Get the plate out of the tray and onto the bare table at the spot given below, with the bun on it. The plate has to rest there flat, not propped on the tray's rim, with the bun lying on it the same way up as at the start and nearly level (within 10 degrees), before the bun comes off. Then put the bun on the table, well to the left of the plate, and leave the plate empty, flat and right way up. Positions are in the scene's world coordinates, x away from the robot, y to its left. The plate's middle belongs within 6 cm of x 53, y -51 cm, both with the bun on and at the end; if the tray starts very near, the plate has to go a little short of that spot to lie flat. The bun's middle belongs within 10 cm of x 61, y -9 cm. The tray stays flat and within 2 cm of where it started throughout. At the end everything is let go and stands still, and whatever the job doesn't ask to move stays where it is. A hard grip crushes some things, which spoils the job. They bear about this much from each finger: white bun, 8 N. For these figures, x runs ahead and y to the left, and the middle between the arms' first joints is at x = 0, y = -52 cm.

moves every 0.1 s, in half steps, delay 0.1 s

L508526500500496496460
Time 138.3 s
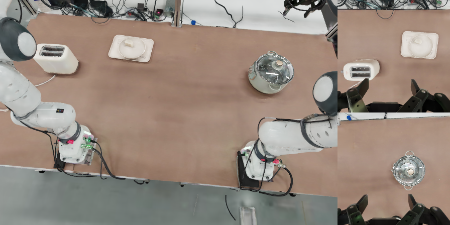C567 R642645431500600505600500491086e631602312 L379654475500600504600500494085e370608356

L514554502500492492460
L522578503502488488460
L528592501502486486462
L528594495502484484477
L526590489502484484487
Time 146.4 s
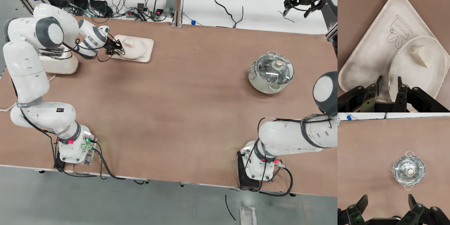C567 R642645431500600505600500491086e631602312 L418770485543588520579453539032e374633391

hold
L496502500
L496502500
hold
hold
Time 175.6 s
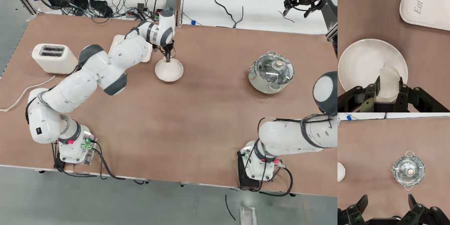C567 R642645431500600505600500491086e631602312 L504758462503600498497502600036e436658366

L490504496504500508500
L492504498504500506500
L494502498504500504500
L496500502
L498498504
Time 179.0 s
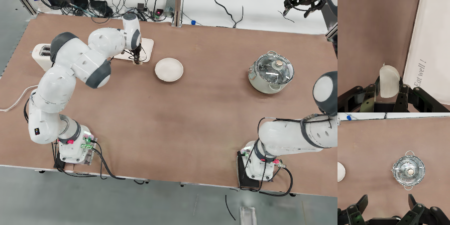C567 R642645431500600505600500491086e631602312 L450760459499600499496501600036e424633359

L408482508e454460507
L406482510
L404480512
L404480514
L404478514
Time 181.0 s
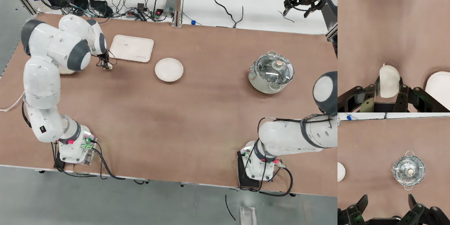C567 R642645431500600505600500491086e631602312 L399767454499600498498502600036e407623366

L493520538506498496500
L493520538504498496500
L495514538
L495508540506500496500
L495504544506500496500
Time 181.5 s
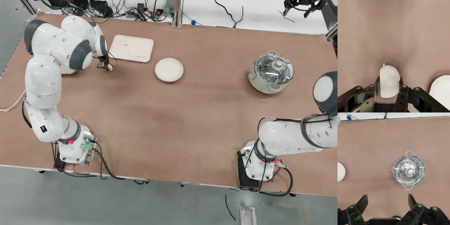C567 R642645431500600505600500491086e631602312 L398771453499600497497503600036e408625368

L497502544506500496500
L497502542506498496500
L497502542506498496500
L497502540
L497502530
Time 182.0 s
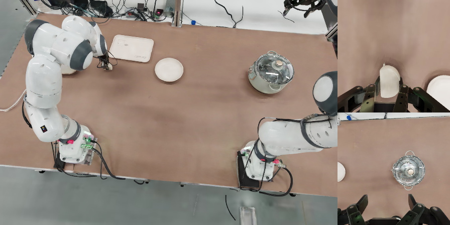C567 R642645431500600505600500491086e631602312 L398771455500600499497501600036e408626369

L500502518
L502502506
L504500498
L504498494
L502496492
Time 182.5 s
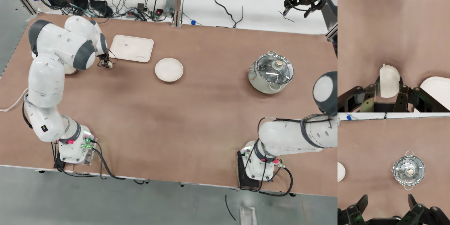C567 R642645431500600505600500491086e631602312 L397771459500600501497499600036e409628371

L502496494
L502496494
L502496494
L502496494
L502496496
L502494496
L502494496
L502494496
L500494496
L500496496
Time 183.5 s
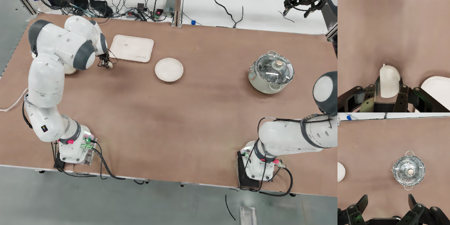C567 R642645431500600505600500491086e631602312 L398772459500600500497500600036e409628371

L498496496
L498498496
L496500496
L496500496
L498500496
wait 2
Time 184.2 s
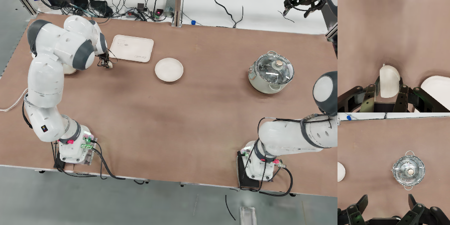C567 R642645431500600505600500491086e631602312 L398771458501600500497500600036e408627370

hold
hold
hold
hold
L498500502500500500530
L498500502500500500530
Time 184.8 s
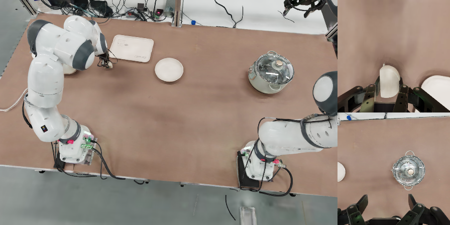C567 R642645431500600505600500491086e631602312 L398771458500600500497500600036e409627370

L498500502500500500530
L500500500500500500518
L500500500500500500507
hold
hold
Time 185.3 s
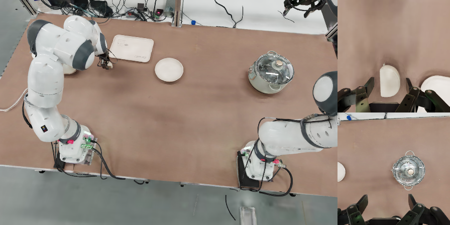C567 R642645431500600505600500491086e631602312 L398771458501600500497500600066e408627370

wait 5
L500486500
L500472500
L500438500
L498408496
L502382494
L504366490
L506402488
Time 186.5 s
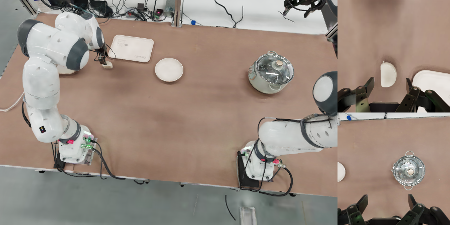C567 R642645431500600505600500491086e631602312 L397758460500600501498499600066e405621365

L506442486
L502480488
L498498492
L498502498500500506500
L500498504500500506500
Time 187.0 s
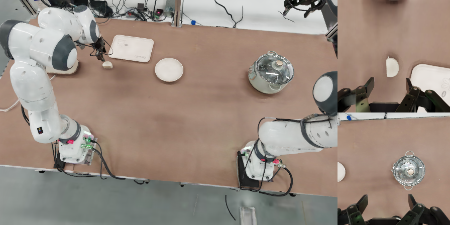C567 R642645431500600505600500491086e631602312 L398749458503600500497500600066e399615359

L500496506
L498496508
L496496508
L498498508
L498498508
